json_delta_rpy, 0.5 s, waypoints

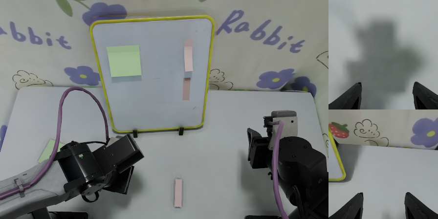R 226 -226 176, 79 8 -60, 9 -100 -1, 43. L 127 139 82, 8 -4 -100, -22 -97 2, 55. Camera 53 7 728, 38 1 -92, 2 -100 0

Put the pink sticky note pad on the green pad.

{"right": {"position": {"x": -26.1, "y": -62.3, "z": -16.7}, "rotation": {"roll": -2.1, "pitch": 13.8, "yaw": 4.6}, "grip": 0.49}, "left": {"position": {"x": -11.1, "y": -69.2, "z": -3.2}, "rotation": {"roll": 1.0, "pitch": 0.9, "yaw": 5.3}, "grip": 0.49}}
